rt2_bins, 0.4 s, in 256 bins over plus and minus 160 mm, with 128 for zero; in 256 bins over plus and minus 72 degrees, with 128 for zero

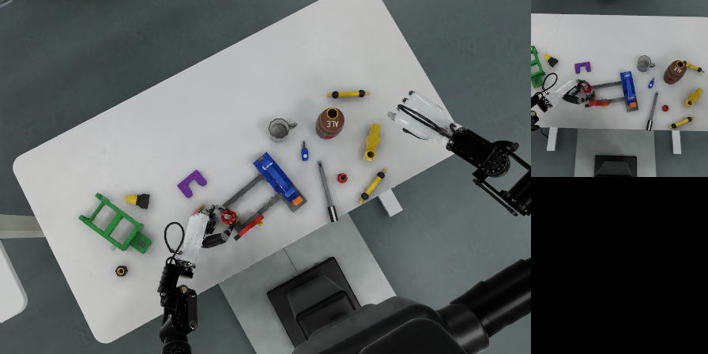R 408 -352 254, 4 37 -93, 93 32 17, 27, tips -67 133 179, -67 175 195, -65 125 143, -84 131 131, -103 137 120. L 419 122 50, -12 -98 -17, 99 -13 0, 35, tips 38 109 195, 41 177 210, 45 124 155, 66 127 146, 87 134 139. Camera 343 54 1395, 9 -5 -99, -48 -88 0

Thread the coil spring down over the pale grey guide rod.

0 128 128 128 128 128 128 172 128 128 128 128 128 128 128 128 128 128 128 128 128 128 128 128 128 128 129 128 128 115 128 126 128 128 132 128 128 128 128 128 128 128 128 128 128
